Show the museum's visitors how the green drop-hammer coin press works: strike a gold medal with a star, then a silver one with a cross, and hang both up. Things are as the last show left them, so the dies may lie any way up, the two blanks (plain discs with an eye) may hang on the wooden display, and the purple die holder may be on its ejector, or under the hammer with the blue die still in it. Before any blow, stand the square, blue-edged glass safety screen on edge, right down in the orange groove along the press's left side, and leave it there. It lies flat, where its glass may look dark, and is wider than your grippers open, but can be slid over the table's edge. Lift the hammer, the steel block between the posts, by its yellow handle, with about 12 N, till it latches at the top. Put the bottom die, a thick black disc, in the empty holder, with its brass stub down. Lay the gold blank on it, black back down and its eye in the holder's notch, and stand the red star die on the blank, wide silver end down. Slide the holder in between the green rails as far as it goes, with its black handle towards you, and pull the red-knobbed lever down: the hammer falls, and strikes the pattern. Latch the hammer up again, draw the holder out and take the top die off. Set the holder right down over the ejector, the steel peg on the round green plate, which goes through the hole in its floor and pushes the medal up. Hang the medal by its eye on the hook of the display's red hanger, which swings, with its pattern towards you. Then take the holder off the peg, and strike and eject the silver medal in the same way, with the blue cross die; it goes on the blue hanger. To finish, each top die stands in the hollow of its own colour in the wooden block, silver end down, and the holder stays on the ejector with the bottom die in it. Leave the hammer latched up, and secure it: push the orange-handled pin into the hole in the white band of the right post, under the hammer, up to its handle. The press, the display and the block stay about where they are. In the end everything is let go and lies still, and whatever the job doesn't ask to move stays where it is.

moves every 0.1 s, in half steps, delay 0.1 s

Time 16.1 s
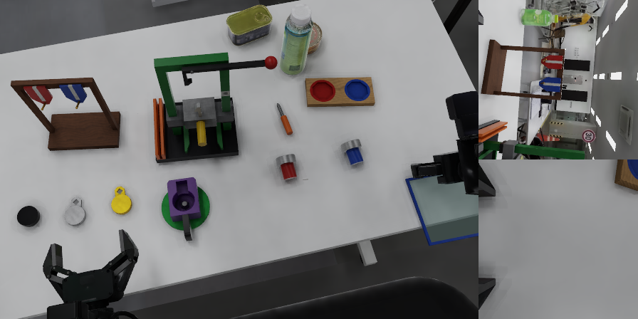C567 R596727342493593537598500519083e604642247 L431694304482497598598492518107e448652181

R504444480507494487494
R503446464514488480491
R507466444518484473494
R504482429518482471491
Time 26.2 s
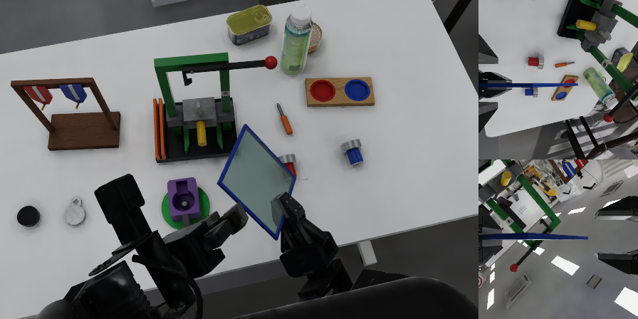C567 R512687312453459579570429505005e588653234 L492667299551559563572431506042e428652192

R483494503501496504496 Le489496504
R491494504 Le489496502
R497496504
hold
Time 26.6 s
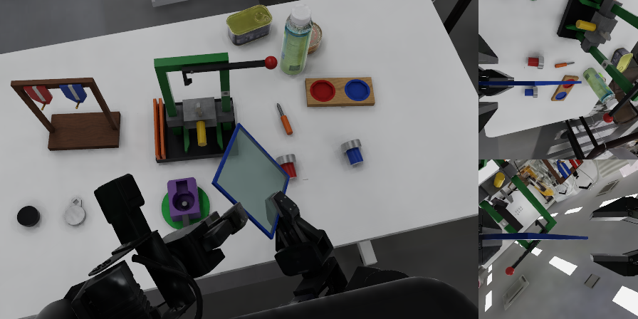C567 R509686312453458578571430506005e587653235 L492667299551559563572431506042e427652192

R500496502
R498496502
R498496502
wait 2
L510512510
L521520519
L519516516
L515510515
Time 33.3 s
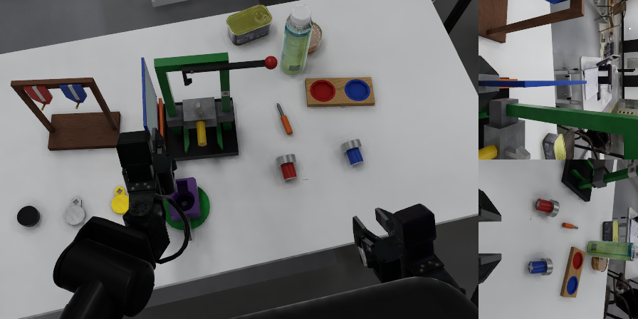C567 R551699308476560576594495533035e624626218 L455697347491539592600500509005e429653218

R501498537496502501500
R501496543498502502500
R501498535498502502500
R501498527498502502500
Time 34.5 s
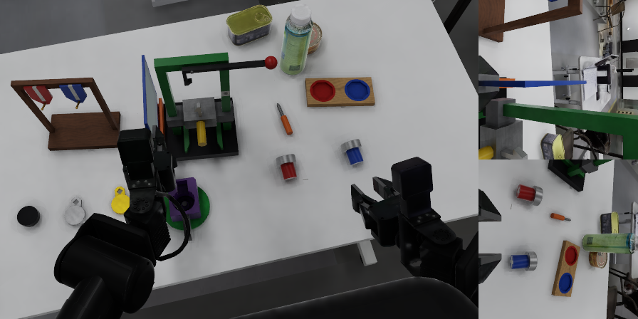C567 R551699321476564573595499532035e622630225 L455697348491539592600500509005e428653220

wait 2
L502502500
L504502503502500500496
L504504501
L504506501
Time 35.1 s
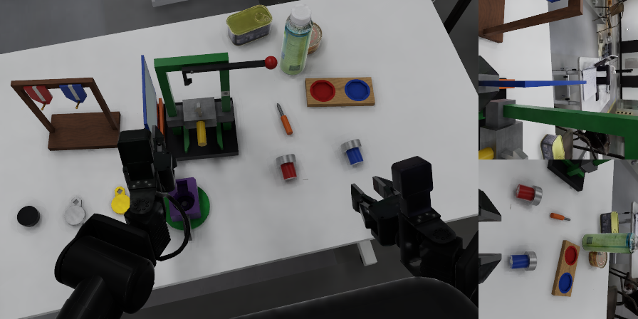C567 R551699321476564573595499532035e622630225 L455697348491538592600500510005e428653220

L504508501
L504508501
L504506501
L504508499
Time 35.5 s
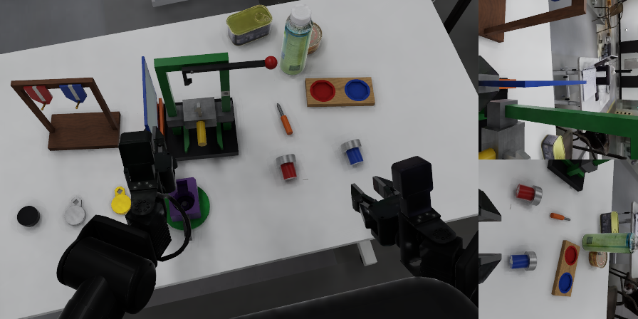C567 R551699321476564573595499532035e622630225 L455698348491538592600500510005e428653220

L504510499e493496507
L505514497496502499496e493496507
L500514498
L500518498
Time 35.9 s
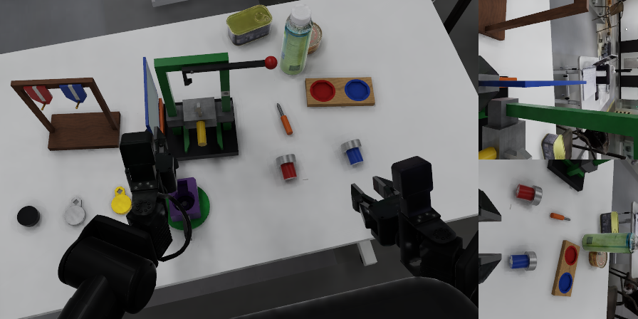C567 R551699321476564573595499532035e622630225 L455699348491538592600500509005e428653221

L500520498
L500520498496500501496
L500518498
L500518498
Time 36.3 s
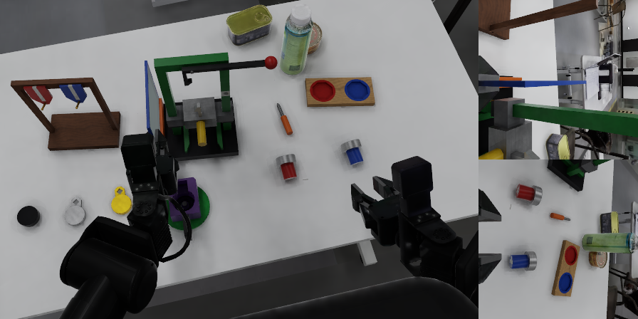C567 R551699321476564573595499532035e622630225 L455702348492539592600500509005e428653222

L500514498
L500508498
hold
hold
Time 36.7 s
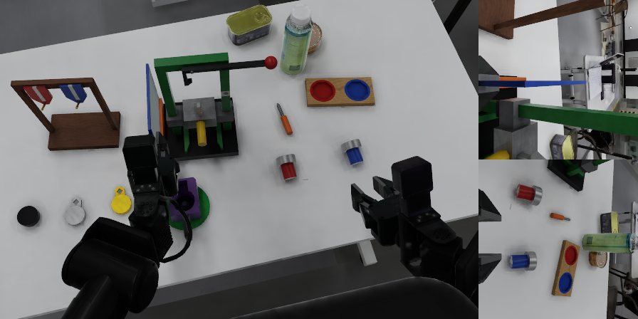C567 R551699321476564573595499532035e622630225 L455704348492540591600500509005e429653222

hold
L500502500498500500536
L500500500498500500536
L504492472498500500527
L508486442498500500509
L513486425
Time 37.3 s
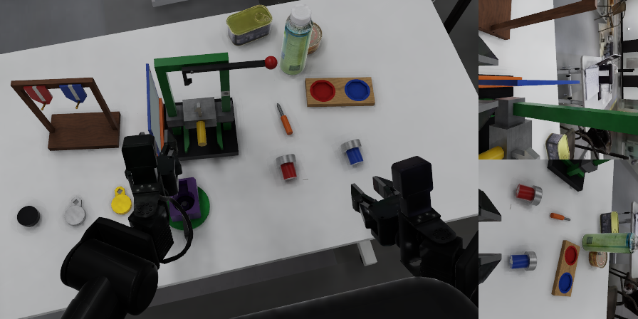C567 R551699321476564573595499532035e622630225 L456700346491539592600500510038e427653220

L516484424494500501500
L515486440
L538474445490502500500
L561462441482502498500
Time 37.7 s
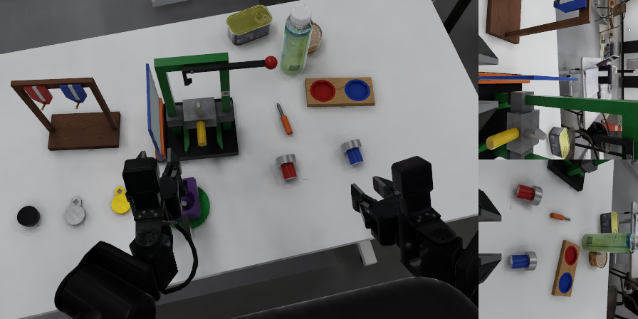C567 R551699321476564573595499532035e622630225 L459695334490541591599500510039e424652211

L574472477482502496500
L571500513482502498500
L567508532482502498500
L544502523490502498500
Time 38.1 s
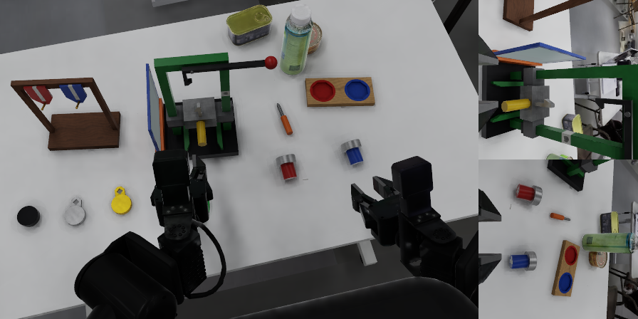C567 R551699321476564573595499532035e622630225 L471692331491552585599500510039e428654213

L523510525496502499500
L513524525494500501500
L513522527
L512516523e499494533
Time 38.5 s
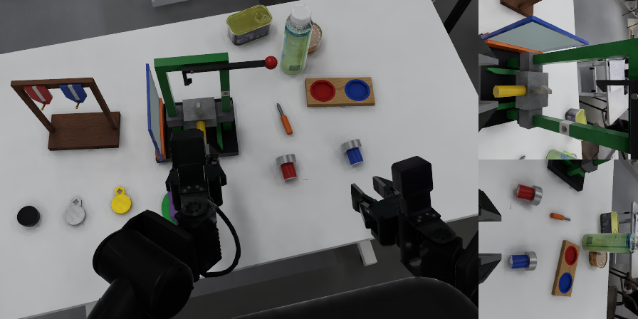C567 R551699321476564573595499532035e622630225 L476694337491555583599500510039e433654220

L509516516496502499500e492492529
L503510515
L501510513
L506510509
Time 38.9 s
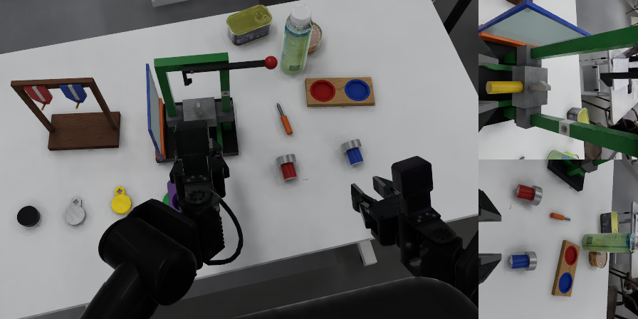C567 R551699321476564573595499532035e622630225 L477697341492557582599500510039e433653225

L508510510498500500500
L508510512e495492524
L507506507e490492520
hold
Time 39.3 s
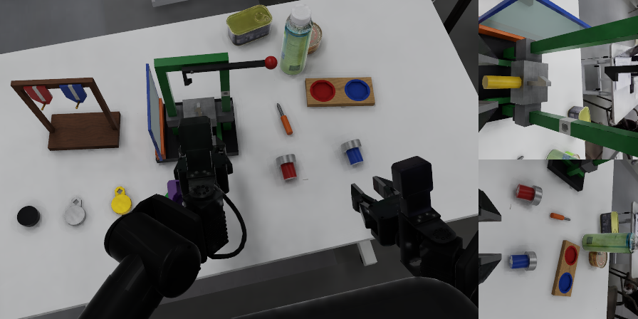C567 R551699321476564573595499532035e622630225 L478698343492557582599499510039e434653228

hold
L501504496
L501504496
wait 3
L498510510
L498518520
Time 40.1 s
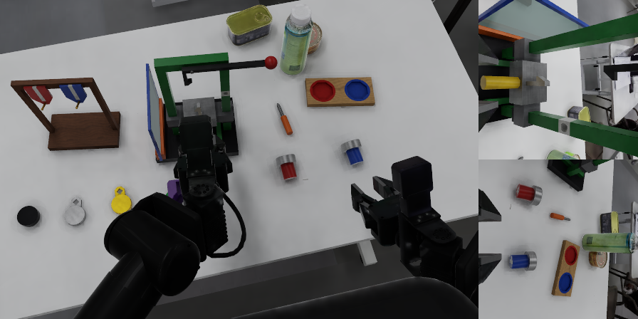C567 R551699321476564573595499532035e622630225 L478699343492557581599500510039e433652229

L499514524500500500500
L502508521
L503504517e495492524
L503504515e493490523
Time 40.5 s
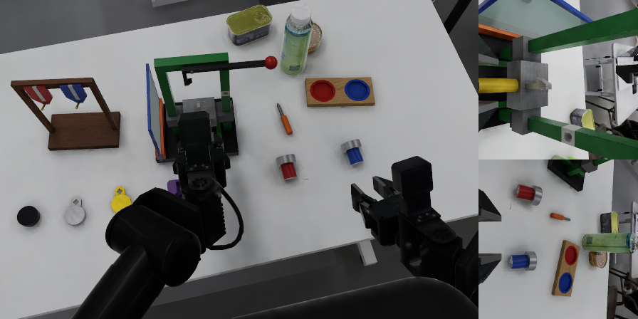C567 R551699321476564573595499532035e622630225 L477703347492558581599500510039e435652232

L499504516
L497506516
L501504513
L504500509500502500491
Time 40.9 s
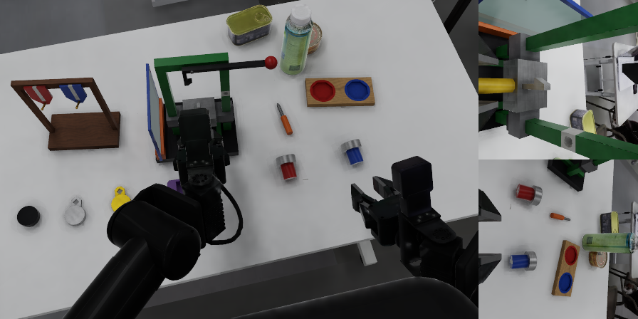C567 R551699321476564573595499532035e622630225 L477704349492558581599500510039e434651235

L505498505500502500491
L504498503500500500463e489492512
L504498501500500500467e487492512
L499496504502502502481
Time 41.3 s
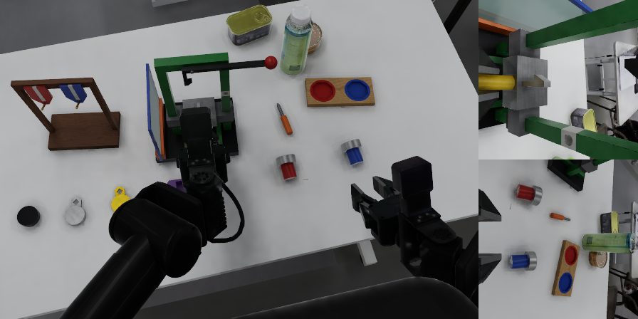C567 R551699321476564573595499532035e622630225 L477705349492558581600500510018e434650236

L499496504500500500485
L499496504500500500485
L499496504500500498485
L499496504
L499496504
L499496504
L499496504
L499470504
L499444504
L499428506
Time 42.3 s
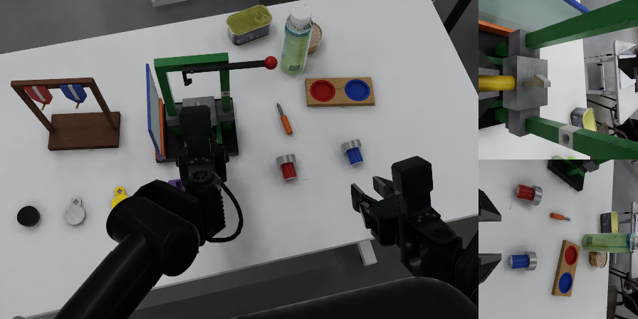C567 R551699321476564573595499532035e622630225 L477702349493559580600500509016e432649237

L499426506
L498426508
L498426508
L498426508
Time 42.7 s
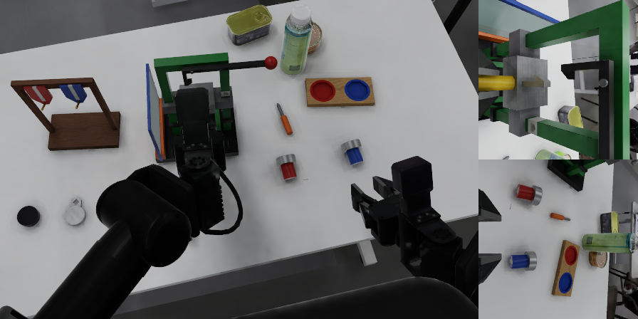C567 R551699321476564573595499532035e622630225 L477690349493559580600500509016e429648238

L498426508
L498440508
L498452508
L498466508e487488516
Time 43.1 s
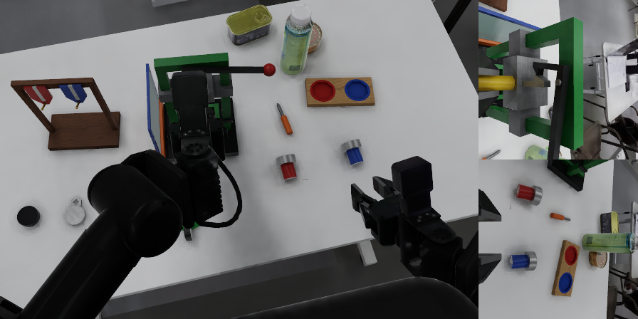C567 R551699321476564573595499532035e622630225 L477680349493560580600500509016e427647240

L498476508e487488514
L498482508
L498484508
L498484508
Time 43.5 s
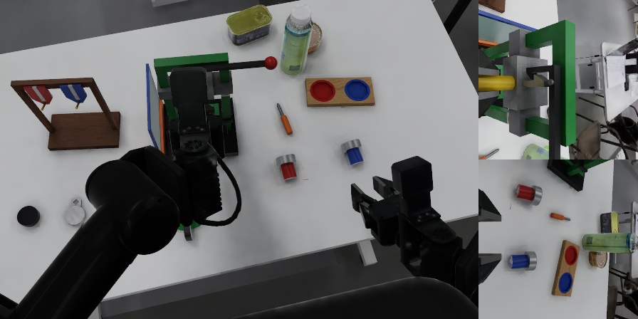C567 R551699321476564573595499532035e622630225 L477678349493560580600500509016e426646241

L498484508
L498486508
L498486508
L498490508
L499496506
L499500506
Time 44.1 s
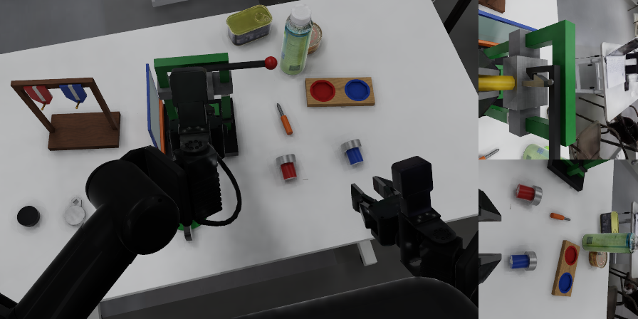C567 R551699321476564573595499532035e622630225 L477679349493560580600500509016e426646241

L499502506
L499498504504498501525
L499496504502498500525
L502500500500500500520
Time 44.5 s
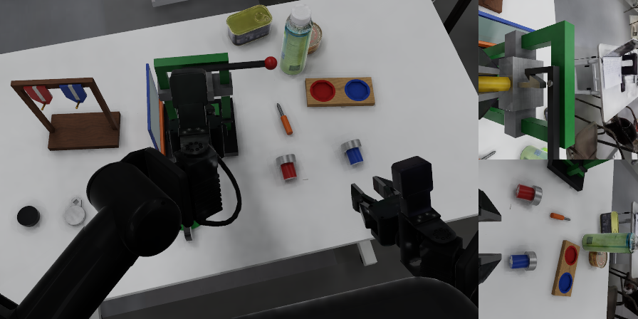C567 R551699321476564573595499532035e622630225 L477678350492557581600501510027e426646241

L505506495498500500505
L505508495
L505508495
L505508495
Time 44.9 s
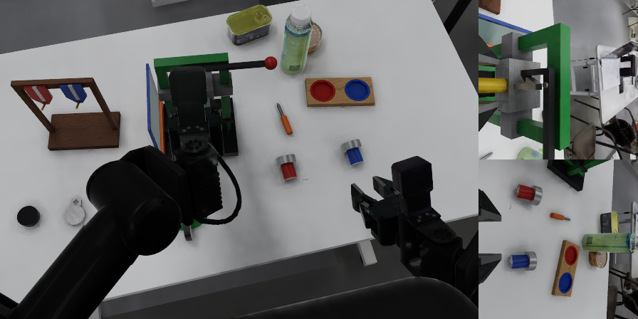C567 R551699321476564573595499532035e622630225 L477678350491557581599501510039e426646241

L503488476
L505472454
L501472437
L494482429
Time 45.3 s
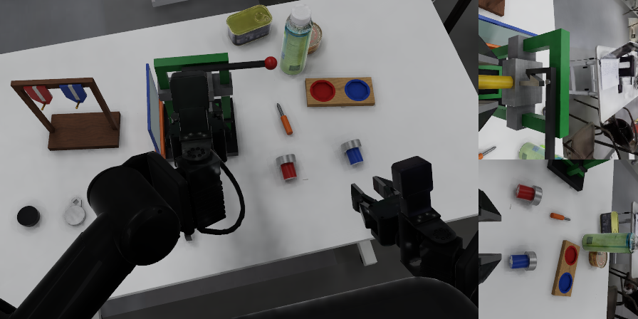C567 R551699321476564573595499532035e622630225 L478674345491557582599500510039e425646238

L491492445
L489506445
L483514433498498502500
L482518429
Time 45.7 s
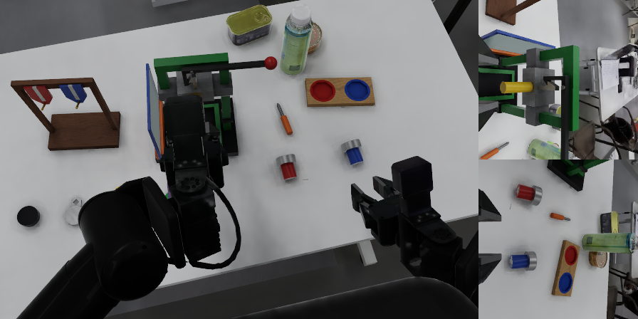C567 R551699321476564573595499532035e622630225 L476671333491557582599500510039e420647231

L486538438498498500500
L487556446
L491568445
L493570454496498501500
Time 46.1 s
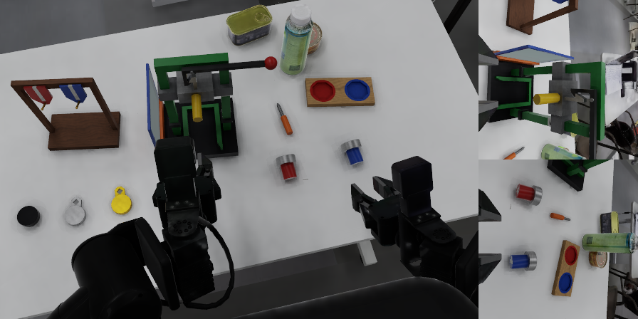C567 R551699321476564573595499532035e622630225 L473678323490557582599500512039e416648220

L494574460
L495576464
L493576464
L491576463
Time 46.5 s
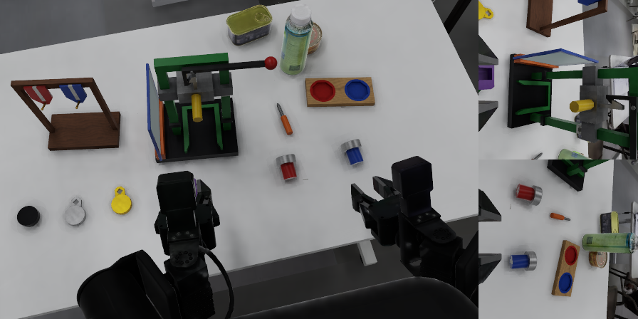C567 R551699321476564573595499532035e622630225 L472691317489557581599500513039e416648213

L493570464498498500500
L495548474e510506473
L499540477
L497534483
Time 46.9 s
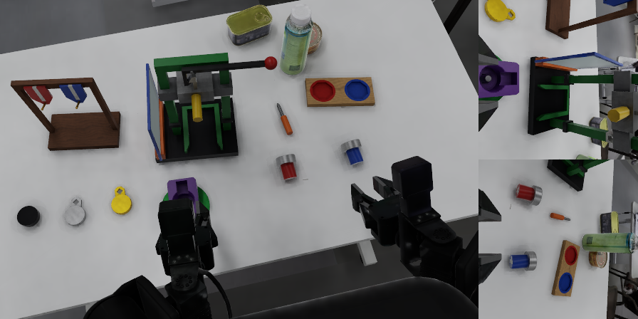C567 R551699321476564573595499532035e622630225 L471702312489557581599500514039e417649208

L497536483
L501530484
L501524486
L500520488
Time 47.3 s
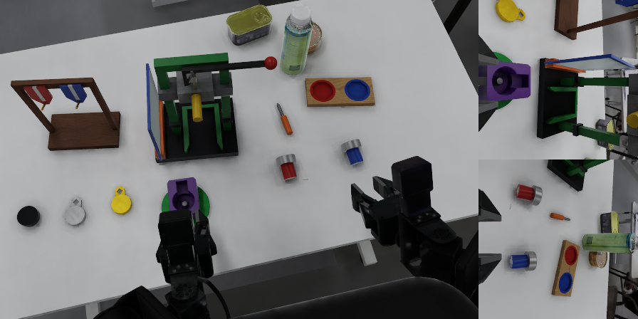C567 R551699321476564573595499532035e622630225 L470707309489557581599500514039e418650206

L500518490
L500518490
L502518490
L502516490
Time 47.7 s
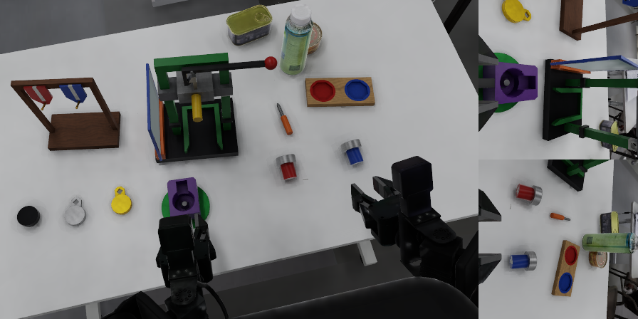C567 R551699321476564573595499532035e622630225 L470710308488557581599500514039e418650205

L502510492
L501506494
L503504496
L503504496
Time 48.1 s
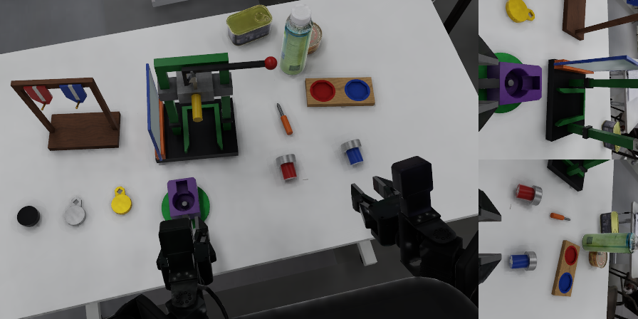C567 R551699321476564573595499532035e622630225 L470711308488557581599500514039e419650205

L503502496
hold
hold
hold
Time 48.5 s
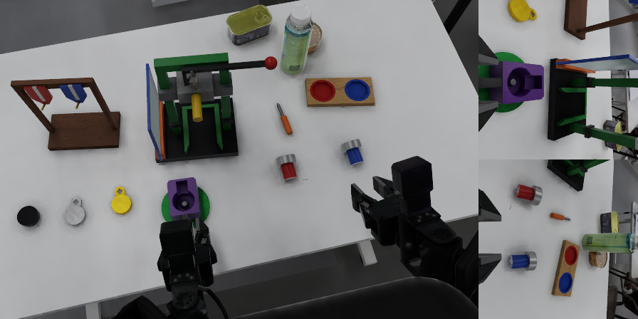C567 R551699321476564573595499532035e622630225 L470712307489558581599500514039e419650205

hold
L500512500
L500522500
L498526498
L498522498
L500516498
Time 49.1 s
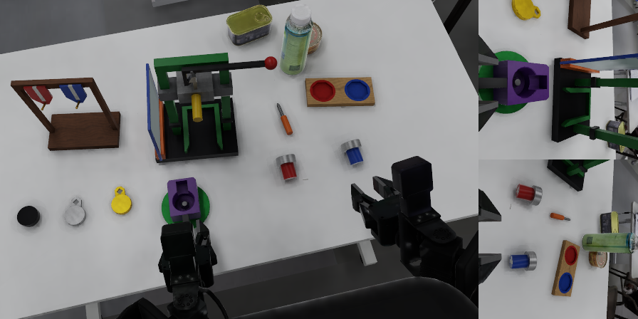C567 R551699321476564573595499532035e622630225 L470715307489557581599500514039e420651205

L500514498
L500514500
L500516500
L500510500500498500488
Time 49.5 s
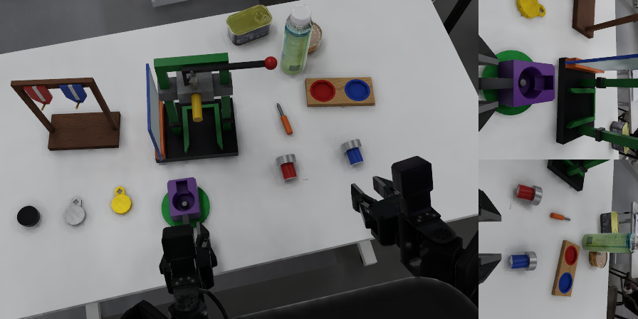C567 R551699321476564573595499532035e622630225 L470718307489558581599500514039e421651205

L500506500500498500488
L500502500500500502464
L498498500500500502470
L498498500500500500483
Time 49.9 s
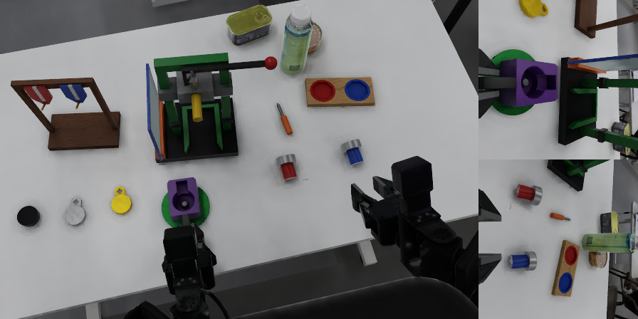C567 R551699321476564573595499532035e622630225 L470719307488557581599500514014e422652205

L498500500500500500489
L498502500498500502489
L498500502500500502489
hold
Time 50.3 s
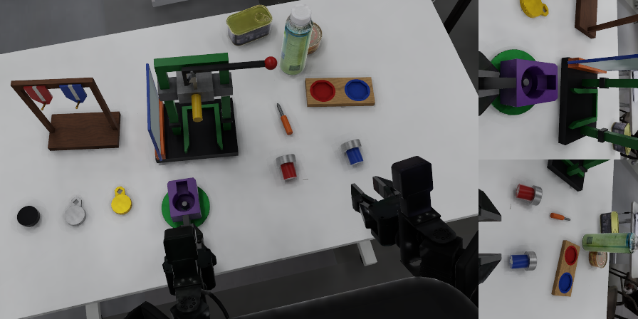C567 R551699321476564573595499532035e622630225 L470719307488558581599500515012e422652205

hold
L499492504
L499484506
L497476505
L497474505
